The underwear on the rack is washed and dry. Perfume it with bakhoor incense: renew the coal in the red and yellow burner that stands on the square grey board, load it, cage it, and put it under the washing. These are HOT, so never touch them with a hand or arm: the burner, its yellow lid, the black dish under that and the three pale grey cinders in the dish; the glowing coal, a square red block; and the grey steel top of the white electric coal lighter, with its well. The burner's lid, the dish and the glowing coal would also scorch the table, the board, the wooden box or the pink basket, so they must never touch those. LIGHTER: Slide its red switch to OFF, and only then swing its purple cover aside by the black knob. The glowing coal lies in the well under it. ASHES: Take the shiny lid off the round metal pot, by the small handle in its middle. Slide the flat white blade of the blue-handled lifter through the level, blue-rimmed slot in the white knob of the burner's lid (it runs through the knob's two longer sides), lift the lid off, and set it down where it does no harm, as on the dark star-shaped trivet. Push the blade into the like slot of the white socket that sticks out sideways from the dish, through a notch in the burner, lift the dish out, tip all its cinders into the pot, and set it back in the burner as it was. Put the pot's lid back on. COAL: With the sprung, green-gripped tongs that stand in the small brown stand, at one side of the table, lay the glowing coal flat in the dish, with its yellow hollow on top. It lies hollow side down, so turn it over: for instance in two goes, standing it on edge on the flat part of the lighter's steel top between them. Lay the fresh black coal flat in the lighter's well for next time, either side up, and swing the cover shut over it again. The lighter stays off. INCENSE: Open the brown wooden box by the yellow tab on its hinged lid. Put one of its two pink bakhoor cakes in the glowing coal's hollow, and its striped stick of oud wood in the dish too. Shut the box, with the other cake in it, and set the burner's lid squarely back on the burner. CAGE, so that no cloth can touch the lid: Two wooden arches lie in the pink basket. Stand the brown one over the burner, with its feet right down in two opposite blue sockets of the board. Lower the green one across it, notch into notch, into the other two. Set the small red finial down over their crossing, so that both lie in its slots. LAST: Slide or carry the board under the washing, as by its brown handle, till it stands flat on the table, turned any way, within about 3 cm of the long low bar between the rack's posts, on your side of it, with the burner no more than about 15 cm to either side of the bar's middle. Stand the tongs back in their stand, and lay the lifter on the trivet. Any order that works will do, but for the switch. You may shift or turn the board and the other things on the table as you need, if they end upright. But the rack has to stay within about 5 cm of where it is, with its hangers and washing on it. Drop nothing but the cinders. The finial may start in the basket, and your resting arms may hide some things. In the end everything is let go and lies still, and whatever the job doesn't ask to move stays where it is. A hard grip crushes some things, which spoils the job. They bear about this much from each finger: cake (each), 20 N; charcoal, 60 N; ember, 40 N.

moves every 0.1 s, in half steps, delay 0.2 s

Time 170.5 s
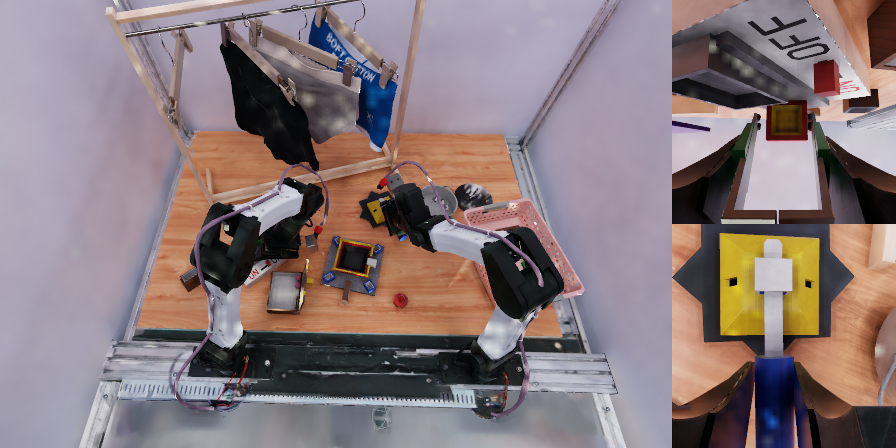C560 R540731389479567571592488538026 L445726361453588492518501402049

L500498500497500500493
L500498500497500500493
L500498500497500500494
hold
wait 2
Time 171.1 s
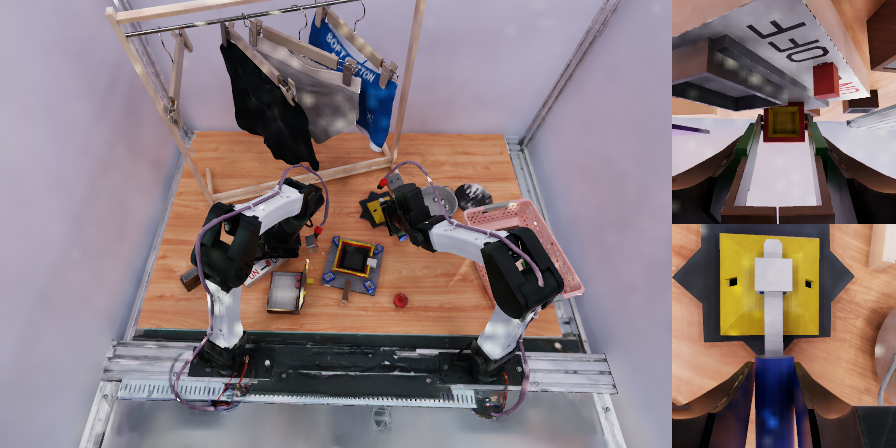C560 R540731389479567571592488538026 L445726361453588492518501402045

hold
hold
hold
hold
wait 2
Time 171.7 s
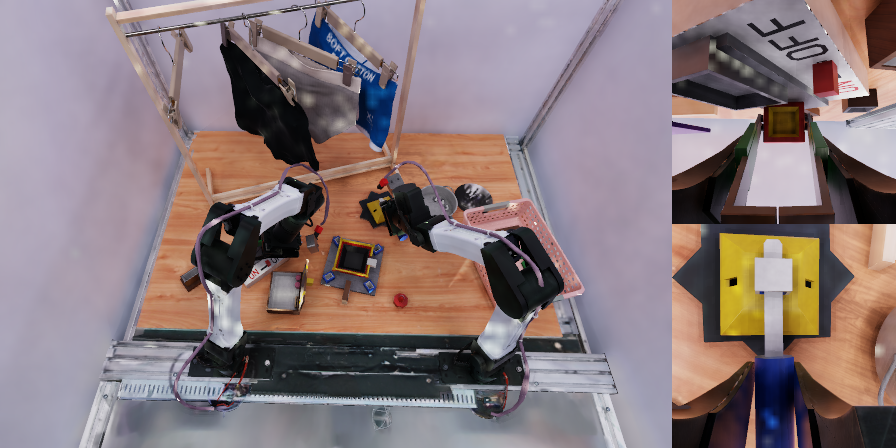C560 R540731389479567571592488538026 L446726361453588491518500402045

L500488500
L500474500
L500462500
L499456499
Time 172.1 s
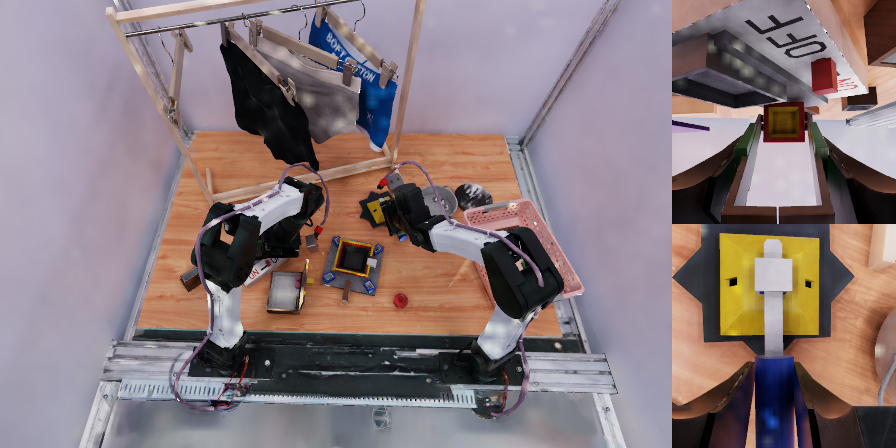C560 R540731389479567571592488538026 L446725361453588491518500402045

L497466497
L497476494
L497484494
L496486496
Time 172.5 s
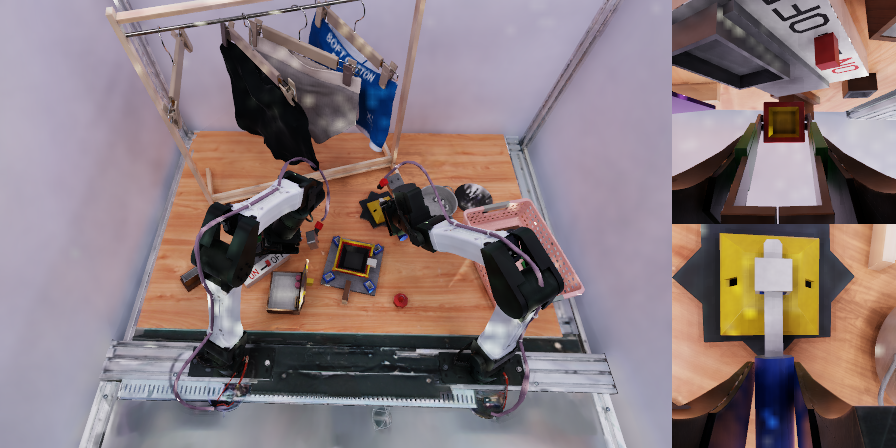C560 R540731389479567571592488538026 L446721361452587490518499402045

L499488499
L499488499506500497500
L499488499506500497500
L499488499
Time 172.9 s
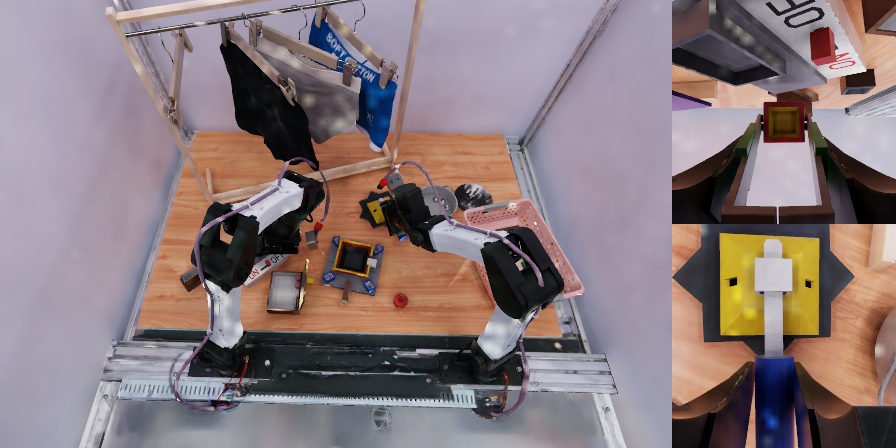C560 R540731389479567571592488538026 L446721361452587490518499402045

L499494499
hold
L499506499
L499506499
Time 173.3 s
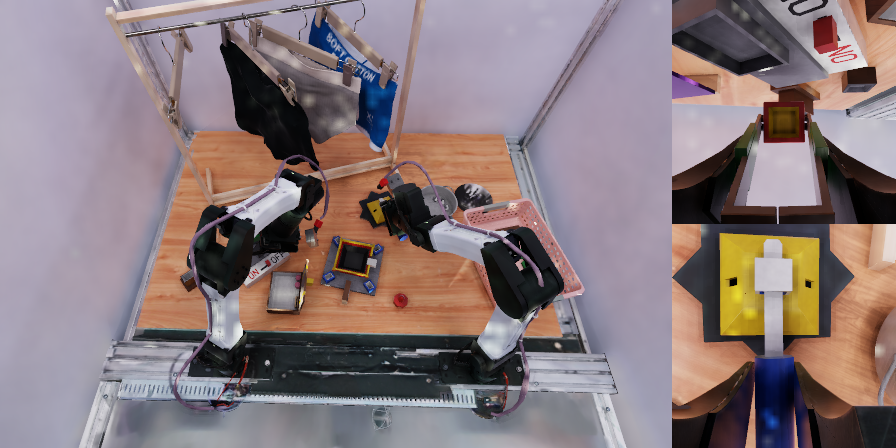C560 R540731389479567571592488538026 L446719361454588492518501402045

L497506497
L499506499
L499506499
hold
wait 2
